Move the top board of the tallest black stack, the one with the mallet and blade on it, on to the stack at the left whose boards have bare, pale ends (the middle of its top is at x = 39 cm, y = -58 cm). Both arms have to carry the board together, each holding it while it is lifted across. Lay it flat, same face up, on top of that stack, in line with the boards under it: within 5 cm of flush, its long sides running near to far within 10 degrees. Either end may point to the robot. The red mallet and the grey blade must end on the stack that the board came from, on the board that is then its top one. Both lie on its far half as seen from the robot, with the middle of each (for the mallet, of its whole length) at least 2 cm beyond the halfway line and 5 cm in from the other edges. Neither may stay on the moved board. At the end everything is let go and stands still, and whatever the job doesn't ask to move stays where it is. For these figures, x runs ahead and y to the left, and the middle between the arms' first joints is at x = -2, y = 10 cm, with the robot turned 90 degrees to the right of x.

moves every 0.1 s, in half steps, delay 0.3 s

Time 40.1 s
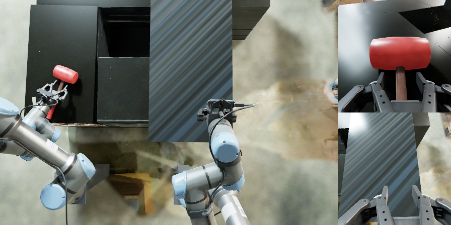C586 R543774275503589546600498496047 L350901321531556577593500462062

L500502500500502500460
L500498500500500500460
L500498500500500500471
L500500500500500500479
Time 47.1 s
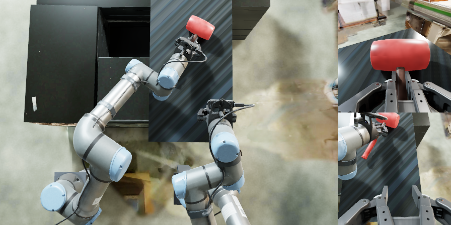C586 R543774275503589546600498496047 L530828362540556573588500452019

hold
L500496498500500500523
L500494498500500500523
L500492498500500500523
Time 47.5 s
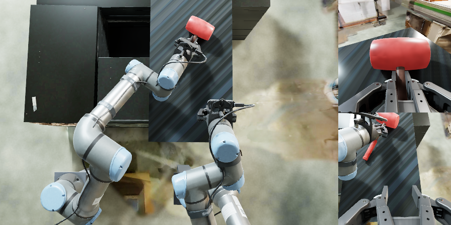C586 R543774275503589546600498496047 L530829361540556573588500452019

L500494498500500500515
L495480491
L489464483
L473436470498500502500
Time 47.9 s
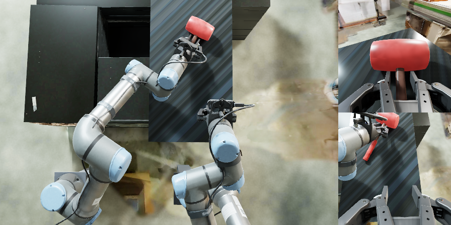C586 R543774275503589546600498496047 L530828361540556573588500452041

L460424462496498503500
L416438456490494503500
L380464458484490504500
L352492460479488507500
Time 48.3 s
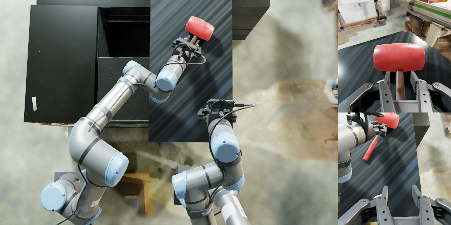C586 R543774275503589546600498496047 L527820357540556573588500452041

L352498460477488510500
L349506462477488510500
L349504462477490508500
L349506462479490507500
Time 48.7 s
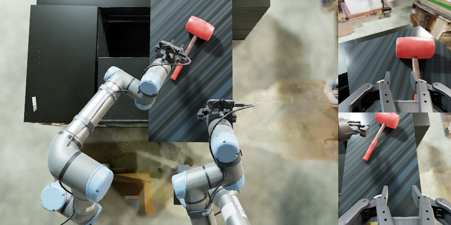C586 R543774275503589546600498496047 L506814349533565569591498458041

L349506462477488508500
L348506460477488510500
L349504462477488508500
L350506460479488507500
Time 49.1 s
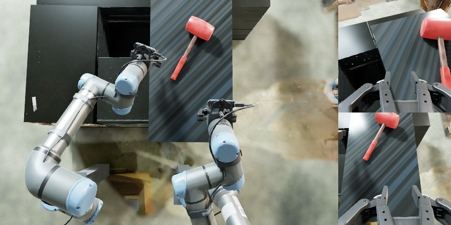C586 R543774275503589546600498496047 L479814342525575561593498464041

L349506462479488507500
L350512460479488507500
L350516460477488508500
L352528460479488507500
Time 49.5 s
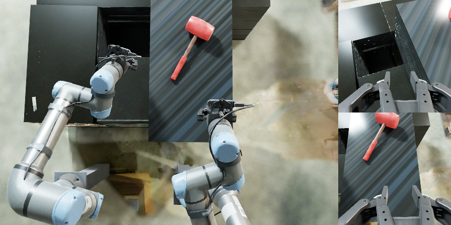C586 R543774275503589546600498496047 L452815335517584551596498472041

L352532460479488505500
L356544459482490503500
L358550459482488503500
L362562460484490502500
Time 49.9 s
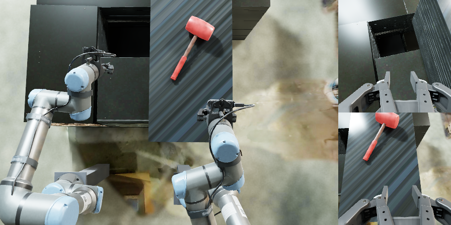C586 R543774275503589546600498496047 L425819328509591540598499480041

L366568460484488502500
L368574459484490500500
L370576459484488500500
L371576461486490500500
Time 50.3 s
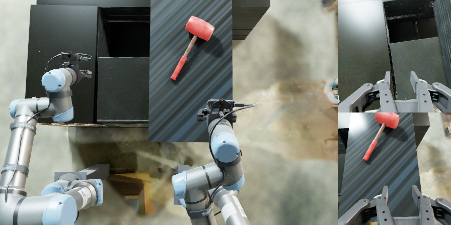C586 R543774275503589546600498496047 L399828320505595530599499487041

L373580461486488500500
L371580461486490500500
L370580459486488500500
L370580459486490500500
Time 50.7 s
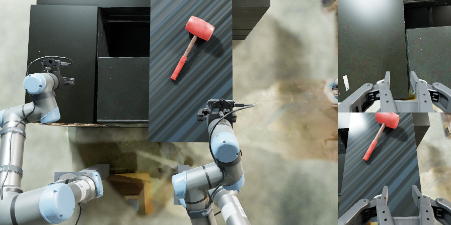C586 R543774275503589546600498496047 L376841313503598522600499494041

L370578459486488500500
L371580461484490500500
L370580459484488500500
L375584460486490500500
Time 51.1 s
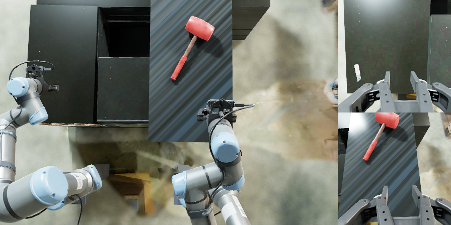C586 R543774275503589546600498496047 L355853306501599515600499500041

L375584462488490500500
L388600468490492502500
L401614473492494501500
L428620481
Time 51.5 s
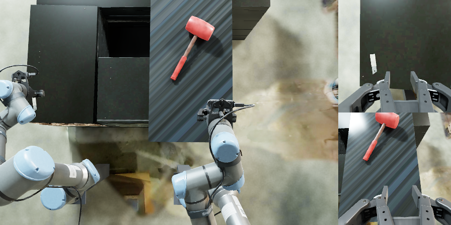C586 R543774275503589546600498496047 L329870298501600504600499508041

L445616486
L465592493
L473574494
L485538496
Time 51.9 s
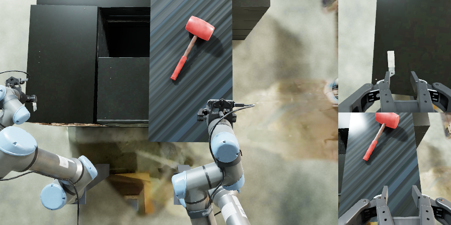C586 R543774275503589546600498496047 L313889294500600500599500511041

L494518499
hold
hold
L498504500
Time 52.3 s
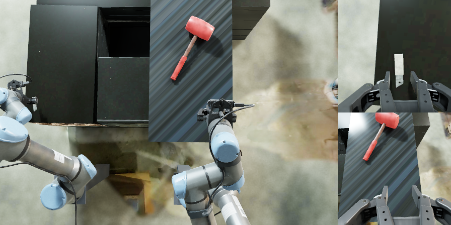C586 R543774275503589546600498496047 L309901293500600500599500511041

L498506500
L498506500
L500506500500498500500
L500506500
L500508498
L500508498
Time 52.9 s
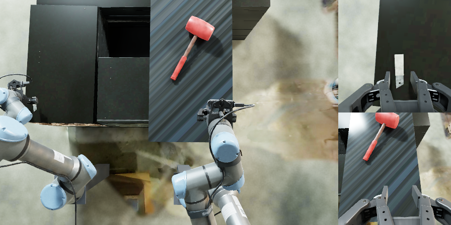C586 R543774275503589546600498496047 L309901293500600500599500511041

L500506498
L500506498
L500506498
L500508498
